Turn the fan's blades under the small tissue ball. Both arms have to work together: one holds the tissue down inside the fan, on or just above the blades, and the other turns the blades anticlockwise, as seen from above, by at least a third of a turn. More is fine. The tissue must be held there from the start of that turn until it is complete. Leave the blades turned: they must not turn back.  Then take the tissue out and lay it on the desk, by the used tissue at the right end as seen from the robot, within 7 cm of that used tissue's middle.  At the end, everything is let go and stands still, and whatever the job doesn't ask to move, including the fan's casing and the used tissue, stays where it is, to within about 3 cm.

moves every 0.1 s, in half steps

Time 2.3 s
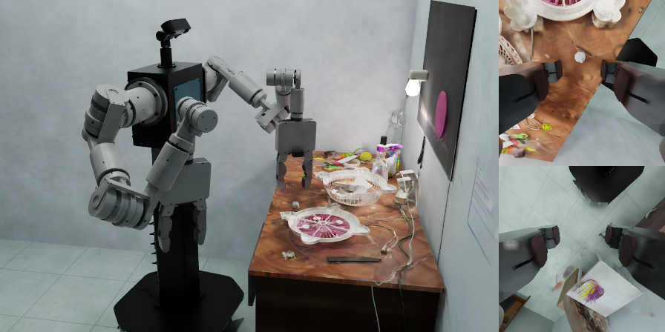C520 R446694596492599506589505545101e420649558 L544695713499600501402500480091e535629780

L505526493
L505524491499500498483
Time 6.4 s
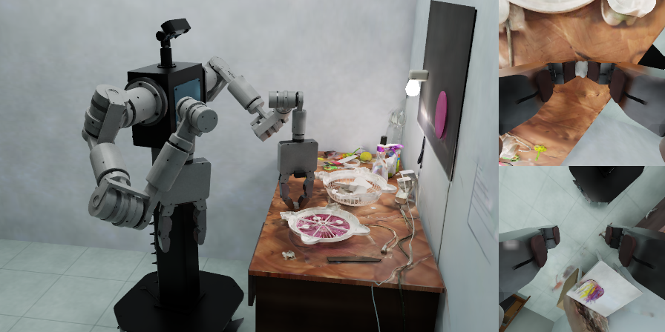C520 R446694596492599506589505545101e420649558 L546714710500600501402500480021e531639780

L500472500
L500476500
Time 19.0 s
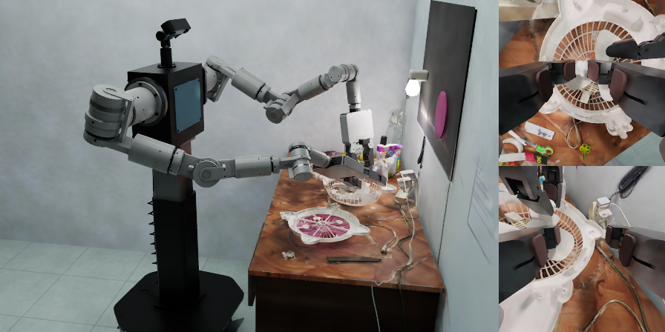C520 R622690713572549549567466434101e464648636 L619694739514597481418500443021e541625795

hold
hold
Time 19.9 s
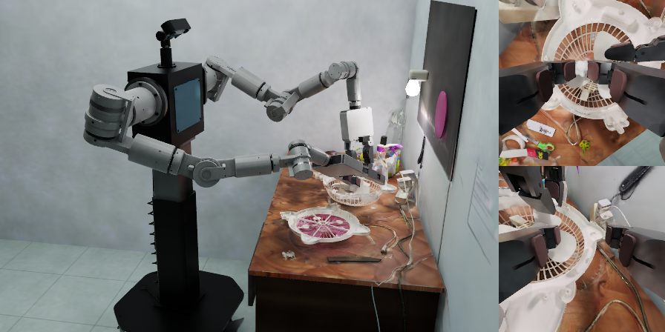C520 R621689714572549549568467434101e464648636 L618690739513597481418500443021e542622795

R500480500 L500472500
R500480500 L502472499
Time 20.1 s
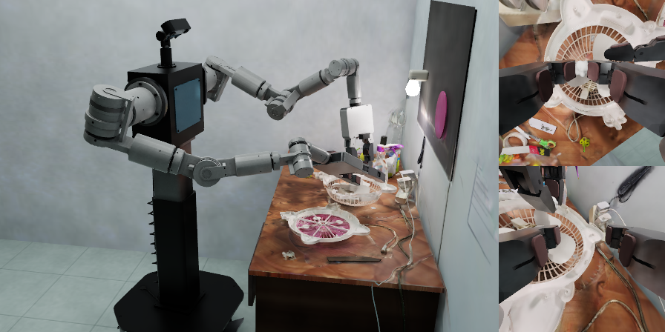C520 R621687714572549549568467434101e464647636 L618687739513597481418500443021e542620794

R502480499 L502472499
R502480499 L500472500
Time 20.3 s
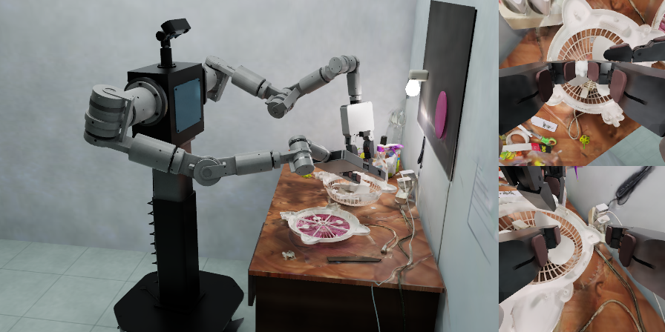C520 R621685714572549549568467434101e465646636 L618685739513597481418500443021e542618794

R502486499 L500478500
R500490500 L500480500
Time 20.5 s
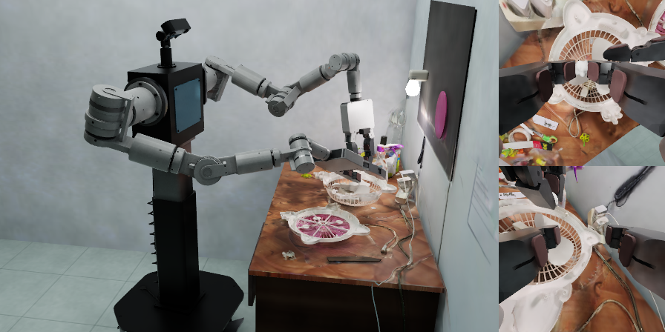C520 R621683714572549549568467434101e465646636 L618682739513597481418500443021e543617794

R500490500 L500480500
R500490500 L502480499
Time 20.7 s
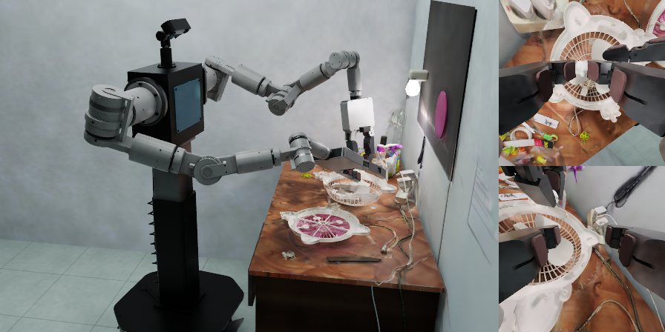C520 R621682714572549549568467434101e465646635 L618680739513597481418500443021e543615794

R500492500 L500482500
R500494500 L500482500
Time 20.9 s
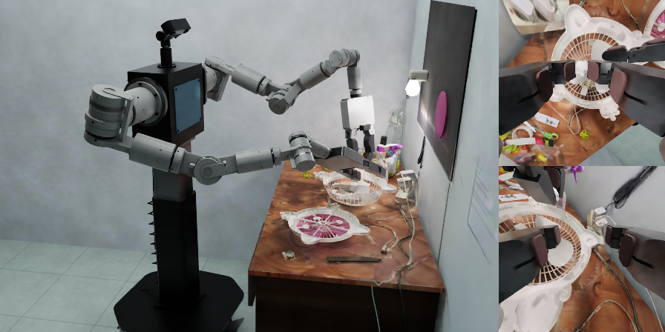C520 R621682714572549549568467434101e465645635 L618678739513597481418500443021e543614794

R502492499 L502484499
R500494500 L502486499
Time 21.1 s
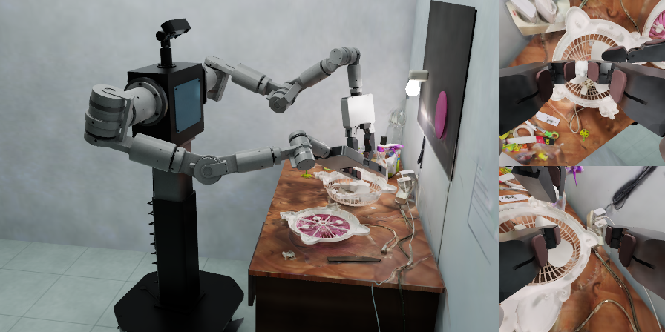C520 R621681714572549549568467434101e465645635 L619677739513597481418500443021e543612793

R500494500 L500488500
R500494500e501496511 L500490500
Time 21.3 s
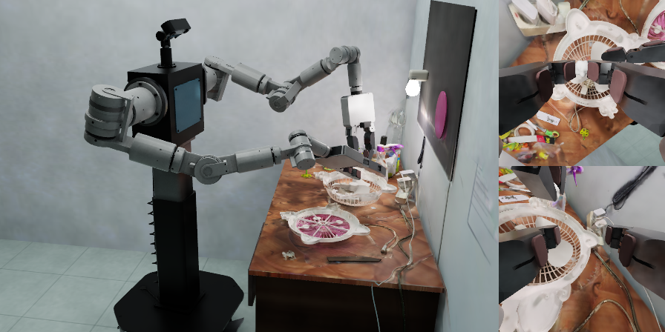C520 R621681713572549549568467434101e466645635 L619676739513597481418500443021e543611793

R502496499e501496511 L500490500
R503492501 L500494500
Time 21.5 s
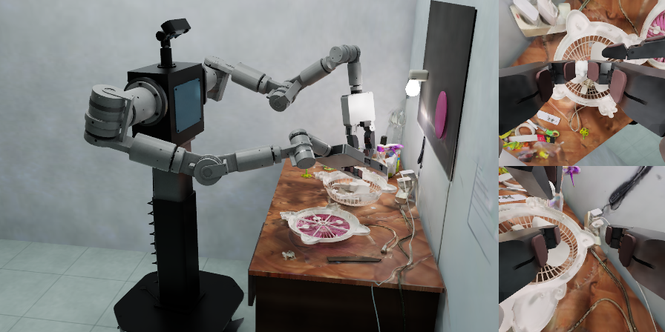C520 R622679712572549548567466434101e466645636 L619675739513597481418500443021e544611793

L500494500
L500492500
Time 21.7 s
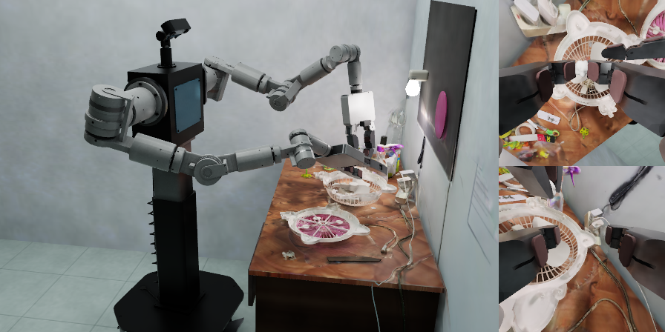C520 R622679712572549548567466434101e466645636 L619674739513597481418500443021e544610793

L500494500
L500494500
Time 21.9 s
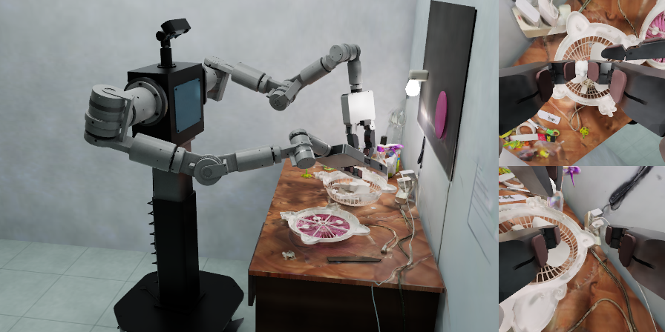C520 R622679712572549548567466434101e466645636 L619673739513597481418500443021e544610793

L500494500
L500494500
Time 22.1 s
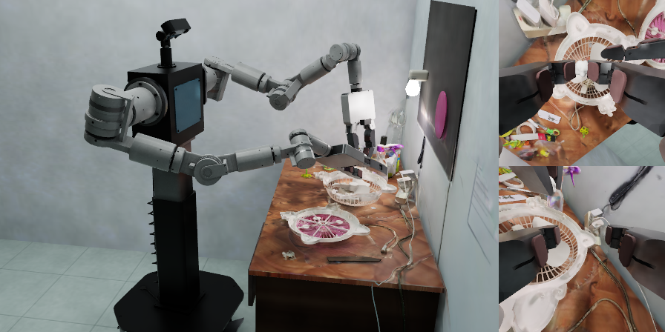C520 R622679712572549548567466434101e466645636 L619673739513597481418500443021e544609793

L500494500
L500496500
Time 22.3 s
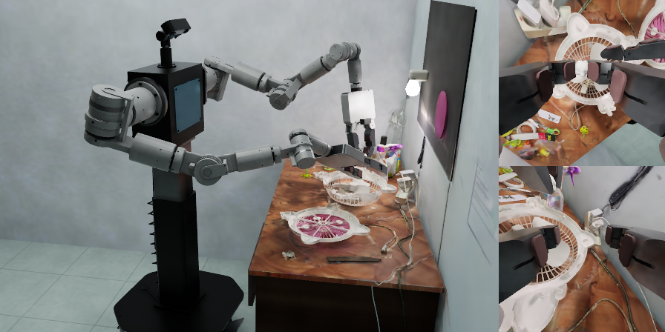C520 R622679712572549548567466434101e466645636 L619672739513597481418500443021e544609793

L500496500
L500496500
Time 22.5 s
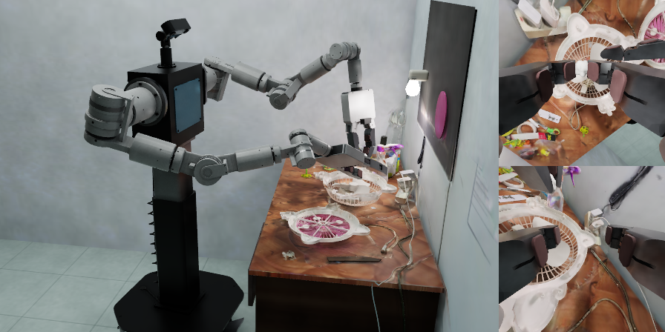C520 R622679712572549548567466434101e466645636 L619672739513597481418500443021e544608793

L500494500
L500494500
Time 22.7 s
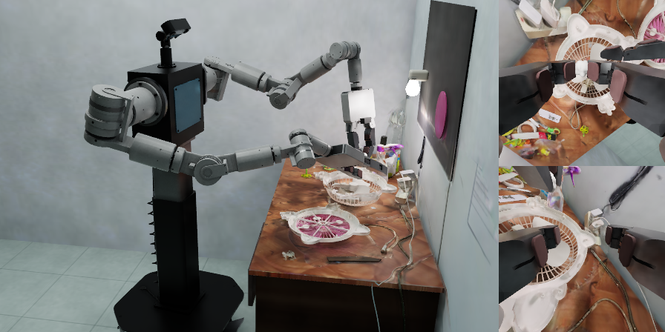C520 R622679712572549548567466434101e466645636 L619671739513597481418500443021e544608793

L500494500
L500496500
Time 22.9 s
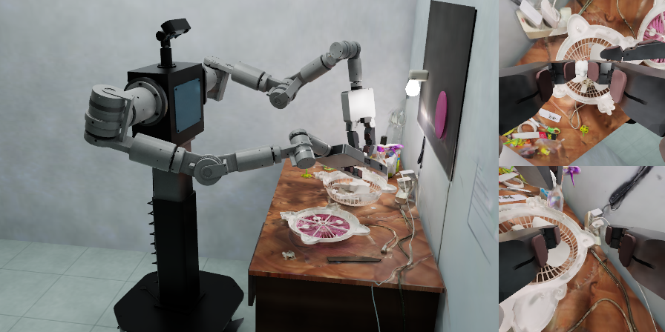C520 R622679712572549548567466434101e466645636 L619671739513597481418500443021e544607793

L500496500
hold
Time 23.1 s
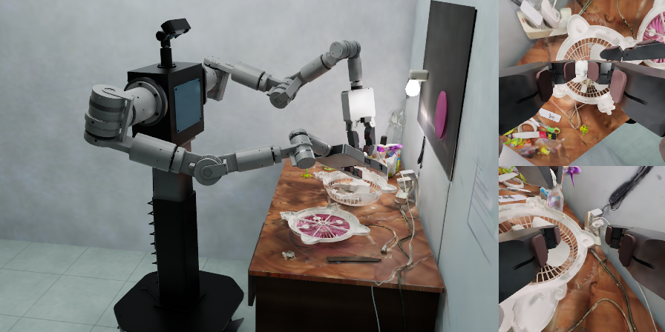C520 R622679712572549548567466434101e466645636 L619670739513597481418500443021e544607793

hold
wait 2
R498498496e503496496
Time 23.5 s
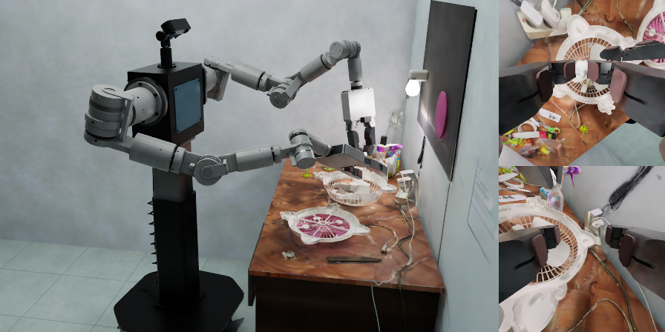C520 R621679713572549549567466434101e466645636 L619670739513597481418500443021e544607793

R492494488501498502500e501498488
R485488474499494503500e500500478
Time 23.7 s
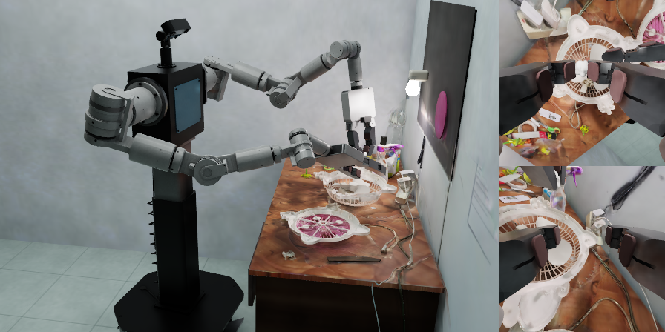C520 R619679712571550550569467435101e466645634 L619670739513597481418500443021e544607793

R477480462499492503500e499504467
R467474451499492503500e496510455
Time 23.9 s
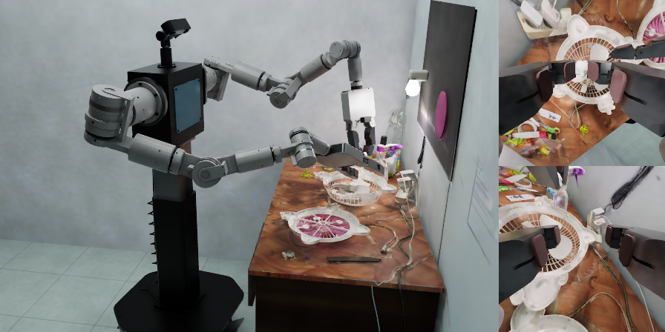C520 R616677708568551552571468438101e465646630 L619670739513597481418500443021e544607793

R456472441498490501500e492514444
R441470433496486500500e489514436
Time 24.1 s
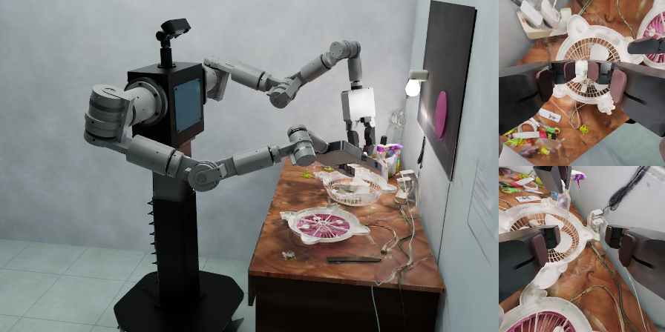C520 R610673702566552555575468442101e465647624 L619670739513597481418500443021e544607793

R424472426494482501500e486512431
R408472420492480502500e483512424
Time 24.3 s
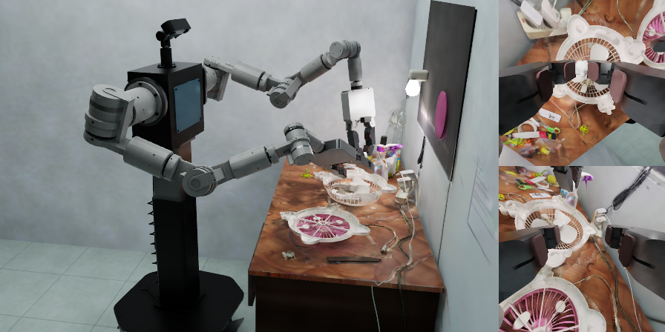C520 R600670694560554558579467449101e463649616 L619670739513597481418500443021e544607793

R390478416488480503500e477512418
R371486414485476501500e472512416
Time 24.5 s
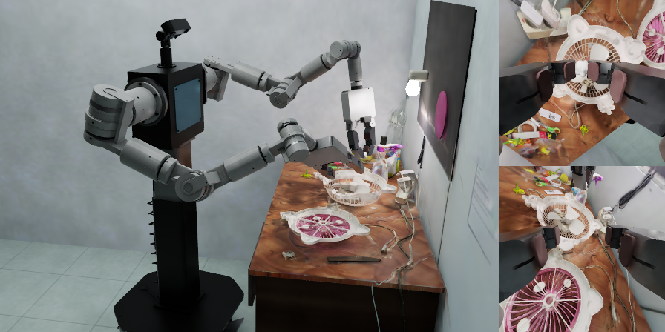C520 R587668686554558561584465458101e460650608 L619670739513597481418500443021e544607793

R353498409480474501500e464512413
R337512404478472504500e460508413
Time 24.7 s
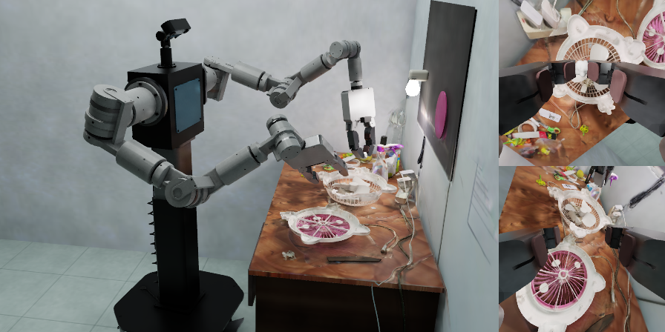C520 R569669676547563562588464470101e456651598 L619670739513597481418500443021e544607793

R324522399473470504500e456506415
R312534394470472506500e448506416
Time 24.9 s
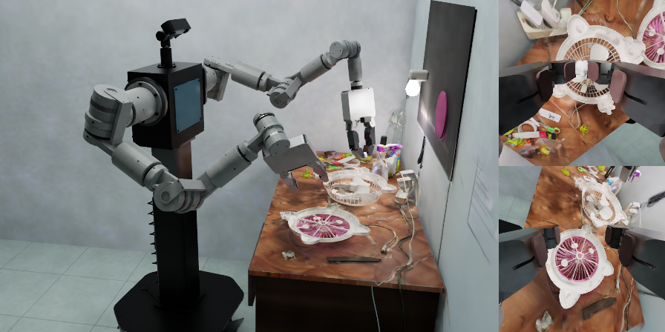C520 R549672666538571560592463485101e451651589 L619670739513597481418500443021e544607793

R304546387466470508500e445504420
R302552381464470509500e441502424
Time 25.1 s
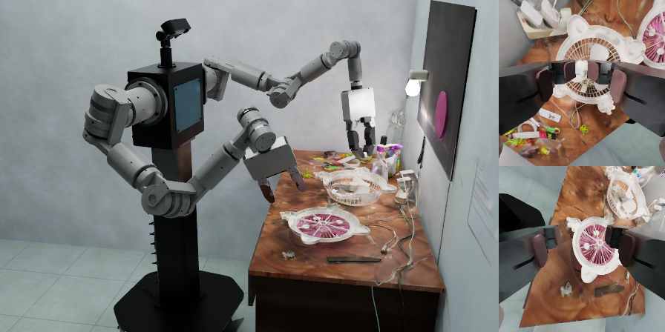C520 R526677653528579554594466502101e446652581 L619670739513597481418500443021e544607793

R302554377463472511500e438500428
R303556371462474514500e439496434
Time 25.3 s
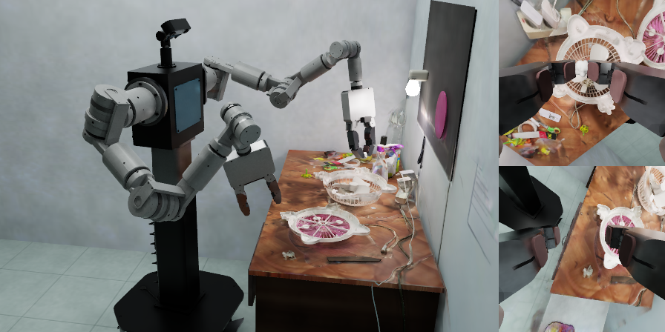C520 R504683640519588544594472517101e439651573 L619670739513597481418500443021e544607793

R311552370463476516500e440496440
R323544371463478516500e441494449
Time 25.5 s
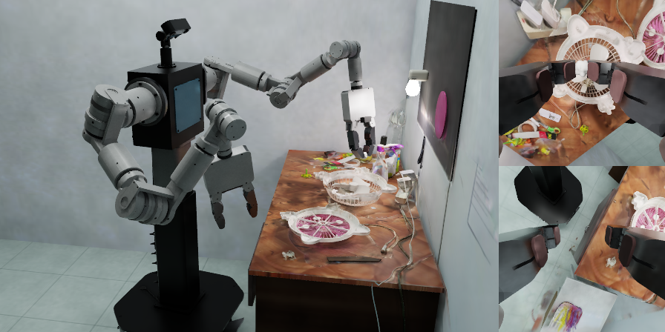C520 R483689625509594533594481529101e433651567 L619670739513597481418500443021e544607793

R337534377465480515500e447492455
R356524388469484515500e450492462
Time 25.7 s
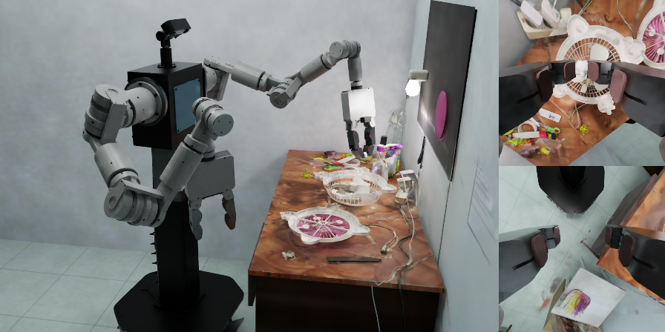C520 R466692612501598521592491538101e428650563 L619670739513597481418500443021e544607793

R377514404474488515500e458494469
R401508421479490512500e466494476
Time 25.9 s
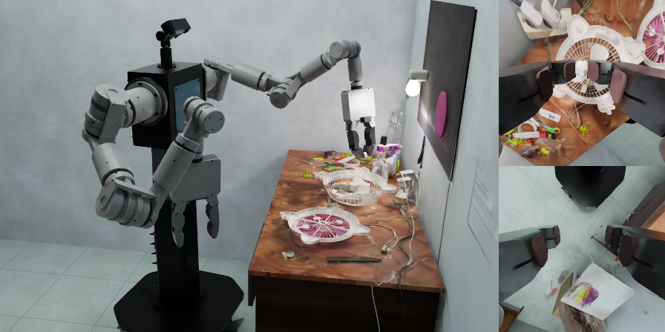C520 R453693603495599512591499542101e424649560 L619670739513597481418500443021e544607793

R432504442486492507500e474496484
R462502467491496504500e485498492
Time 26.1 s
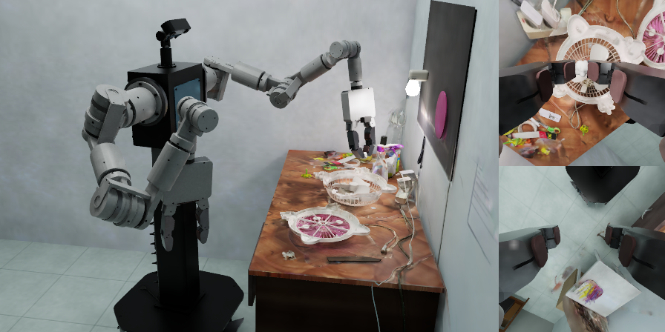C520 R447694597493599507589504545101e421649558 L619670739513597481418500443021e544607793

R486502489e496498495
hold
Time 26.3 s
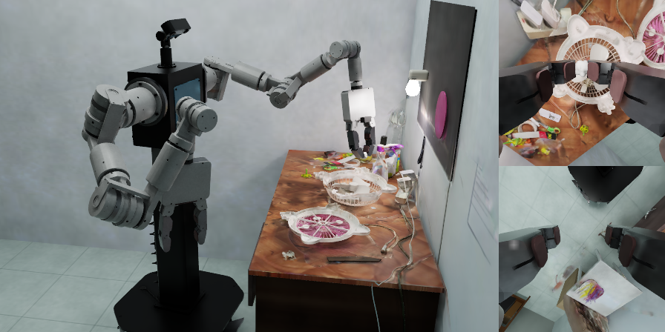C520 R446694597492600506589504545101e421649558 L619670739513597481418500443021e544607793

hold
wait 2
L499506485501502497500e497504495
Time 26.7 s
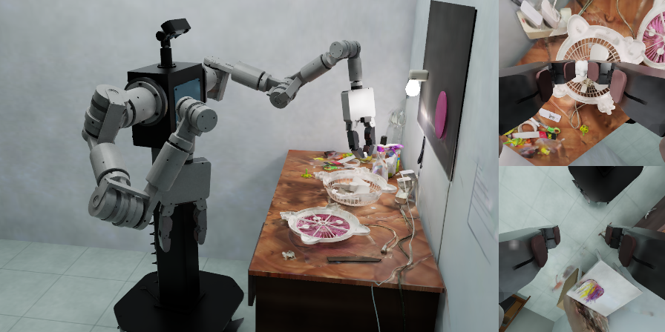C520 R446694597492600506589504545101e421649558 L619670739514597481418500443021e544607792

L497524444501508493500e494522483
L486548389500516487500e485544469
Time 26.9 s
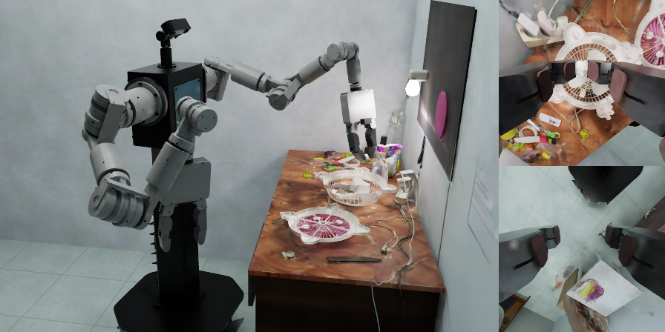C520 R446694597492600506589504545101e421649558 L618672730517597480416504446021e543610790

L458568336497524484500e478566460
L413584286492532484500e467578451
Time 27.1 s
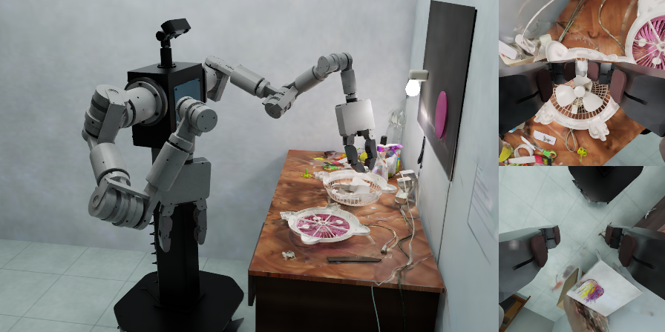C520 R446694597492600506589504545101e421649558 L613680710521595476411509455021e540617786

L355590255487540486500e457586448
L293588241481546494500e448588448
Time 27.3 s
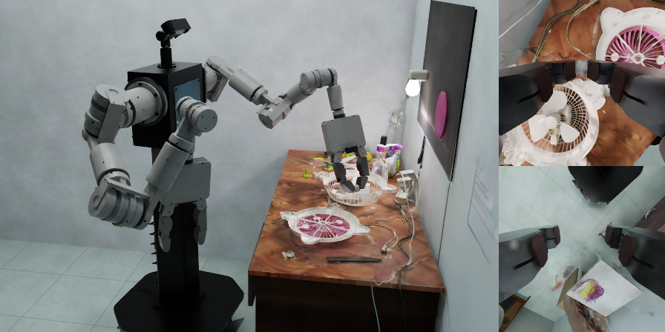C520 R446694597492600506589504545101e421649558 L595689682521592467406510469021e535626780

L364552355488528499500e468550471
L340540369486528503500e465548475
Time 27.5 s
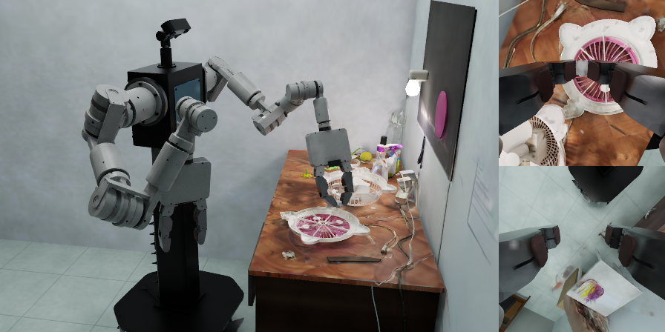C520 R446694597492600506589504545101e421649558 L579695665517590460403509479021e531633776

L257538316476538505500e449562465
L327526388487526506500e465540475
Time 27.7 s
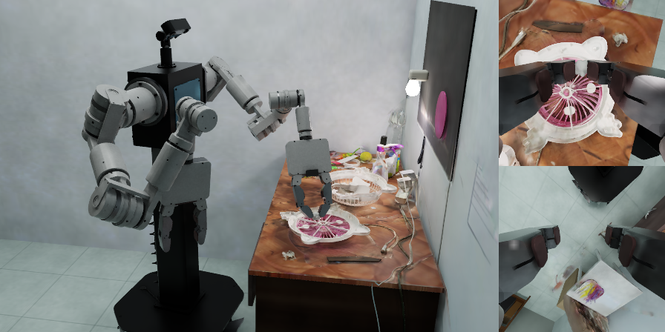C520 R446694597492600506589504545101e421649558 L554698648509587451401505491021e527638773

L349514423488520508500e470530479
L312506407482524509500e464538482
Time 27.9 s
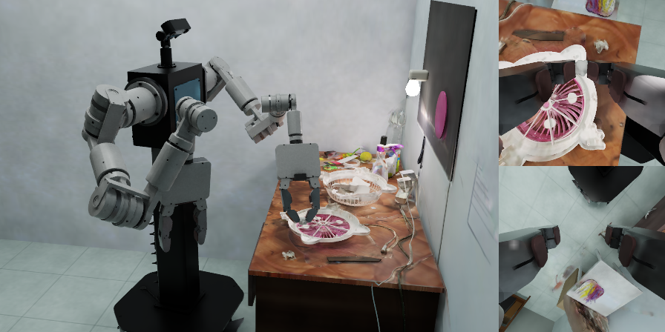C520 R446694597492600506589504545101e421649558 L538698639503584446400503499021e524641771

L351504437488518508500e472526485
L446502482497506504500e489508492
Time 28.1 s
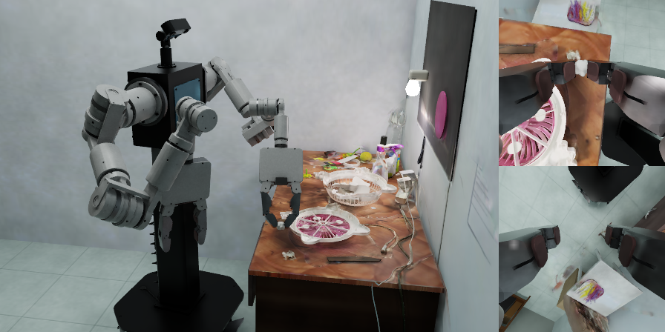C520 R446694597492600506589504545101e421649558 L525699633498582443400500504021e521643770

L491500500
L500500500
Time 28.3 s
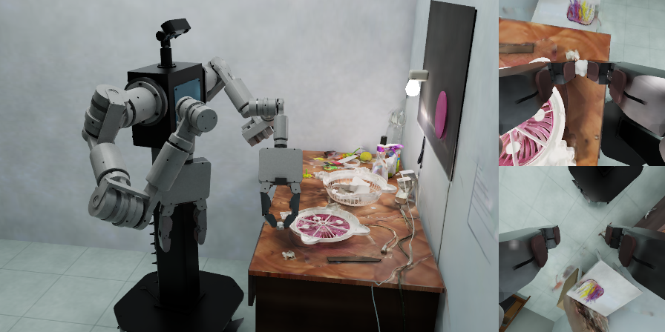C520 R446694597492600506589504545101e421649558 L525699633498582443400500504021e521643770

hold
hold
L501510493
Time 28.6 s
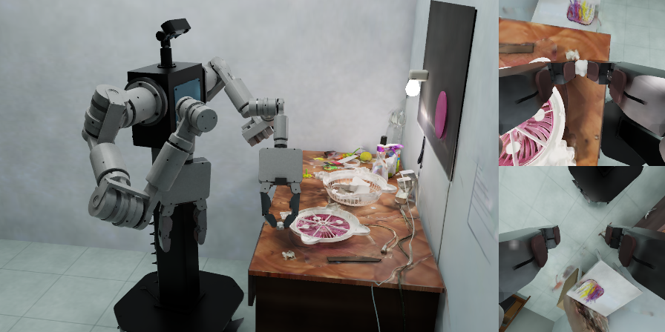C520 R446694597492600506589504545101e421649558 L525700633498582444400500504021e521643769

L500520487
L501520488
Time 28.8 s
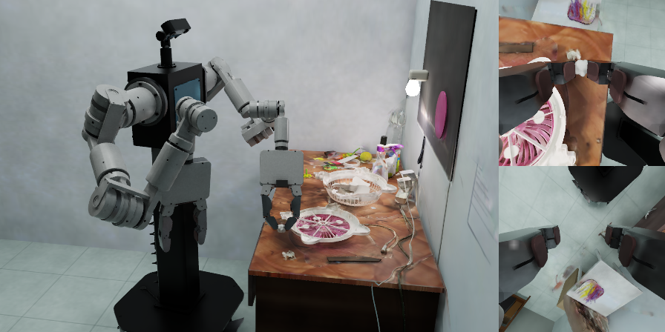C520 R446694597492600506589504545101e421649558 L526701632498582443400500503021e520644769

L501518488
L501518488
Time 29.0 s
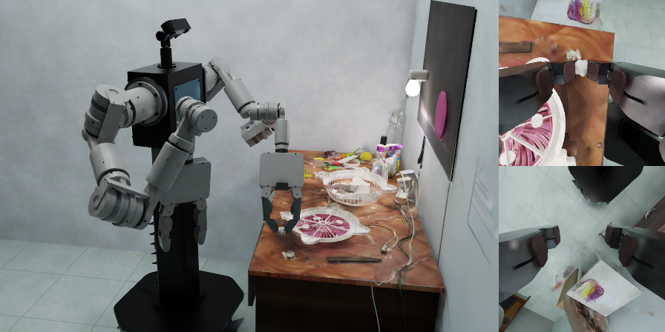C520 R446694597492600506589504545101e421649558 L526703631498582443400500503021e520644768

L500518491
L500516491
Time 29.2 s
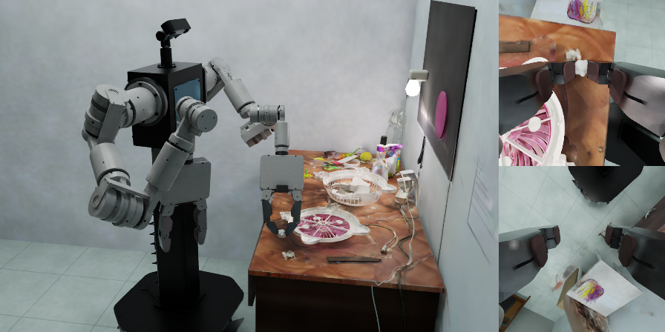C520 R446694597492600506589504545101e421649558 L526705630498582443400500503021e519644768

L500514491
L501512493
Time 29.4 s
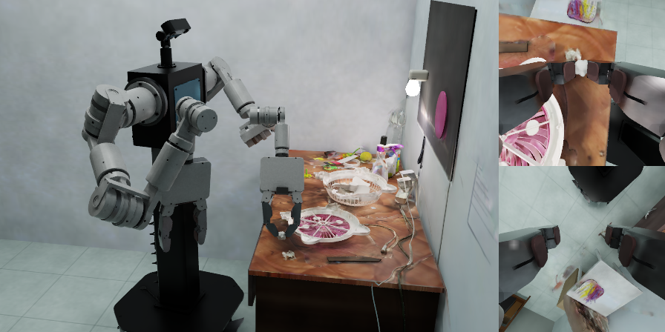C520 R446694597492600506589504545101e421649558 L526706629498582444400500503021e519644767

L500510496
L500510496
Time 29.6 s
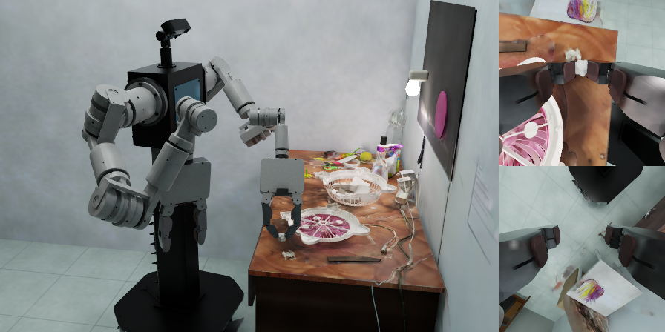C520 R446694597492600506589504545101e421649558 L526707628498582444400500503021e518644767

L500510496
L501510497
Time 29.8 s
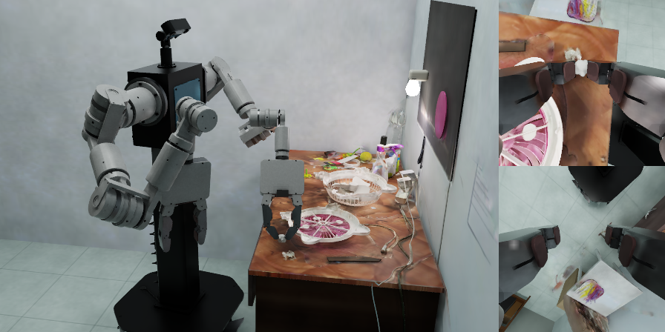C520 R446694597492600506589504545101e421649558 L526709628498582444400500503021e518645767

L500508496
L500508496
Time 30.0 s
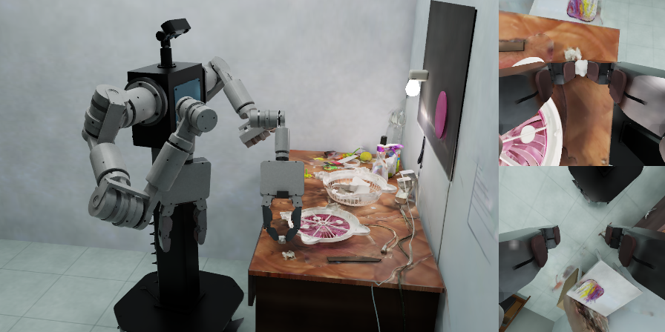C520 R446694597492600506589504545101e421649558 L526709627498582444400500503021e518645767

L499508498
L499506498
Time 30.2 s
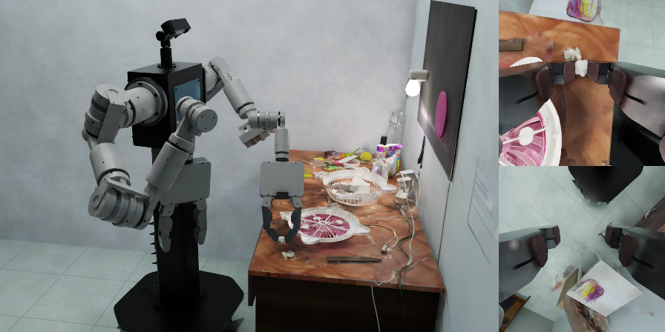C520 R446694597492600506589504545101e421649558 L526710627498582444400500503021e517645767

L501506497
L501506497
